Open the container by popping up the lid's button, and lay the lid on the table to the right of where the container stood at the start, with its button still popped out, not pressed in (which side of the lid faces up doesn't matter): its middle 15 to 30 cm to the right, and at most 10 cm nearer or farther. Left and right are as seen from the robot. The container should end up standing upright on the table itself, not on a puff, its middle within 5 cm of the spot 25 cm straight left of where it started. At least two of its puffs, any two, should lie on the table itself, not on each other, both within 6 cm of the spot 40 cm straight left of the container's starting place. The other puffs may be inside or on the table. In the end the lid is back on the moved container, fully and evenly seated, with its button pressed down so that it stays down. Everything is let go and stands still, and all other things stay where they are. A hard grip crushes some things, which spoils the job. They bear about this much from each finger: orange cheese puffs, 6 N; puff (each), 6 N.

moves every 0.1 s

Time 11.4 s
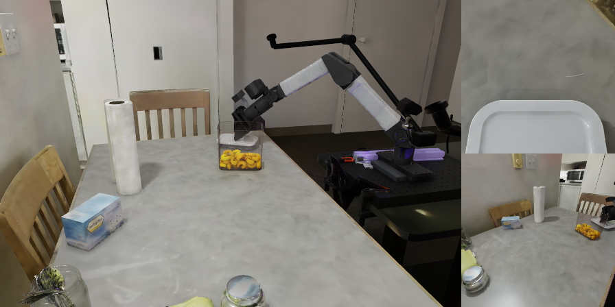C523 R505619594425563518525501597046

R500500499499499500519
R501500500499499499519
R501500499499499499518
R502501500
R504504499
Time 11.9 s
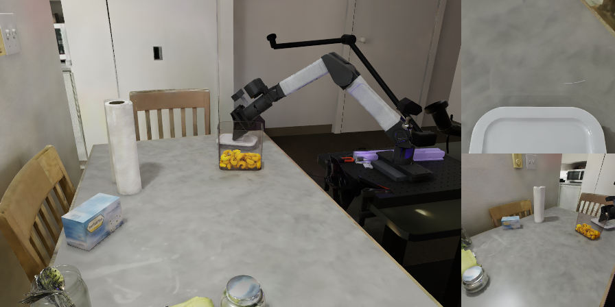C523 R504618594424562518524502597065

R505504499
R505500499
R504496500
R503473500
R501450501
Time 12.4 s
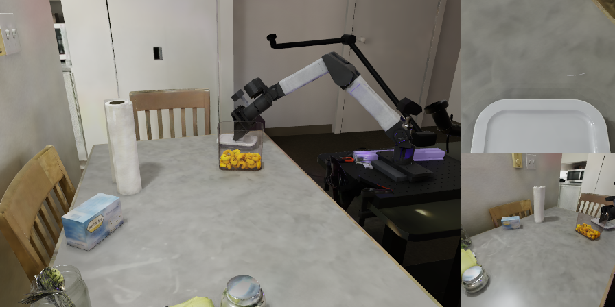C523 R505618594426565517524502597065

R504429498501499501500
R508417492502498502500
R518411482501496502500
R523406474502495503500
R525414462502493504493
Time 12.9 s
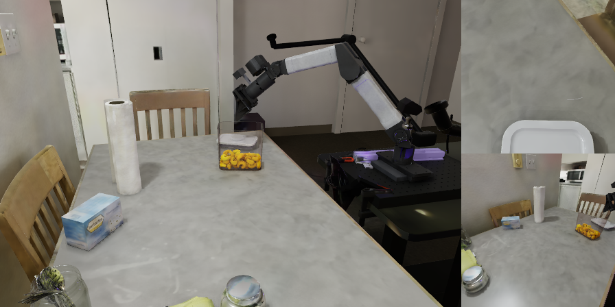C523 R508593590425564515522503598062

R525425452502492504493
R525446440502491503486
R526467433501491500490
R526482433500492499481
R523486437500494499494
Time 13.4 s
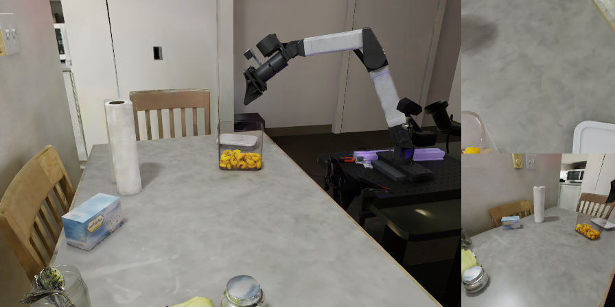C523 R514576566422562504508503600032

R520486456501497500490
R516482472501500502505
R512483490502502503500
R511486499502503503500
R509489504502503502500
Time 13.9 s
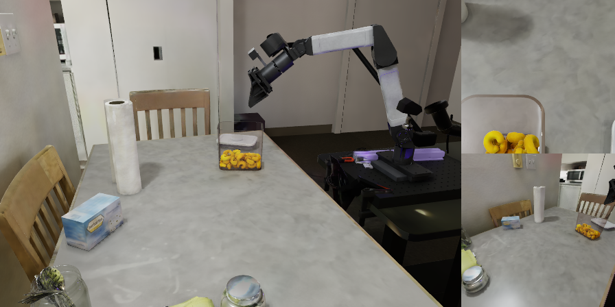C523 R517575554422563501503503600028

R508489504501503502500
R507487504501503503500
R507487504501503503500
R506488503501502503500
R503490503501501503500
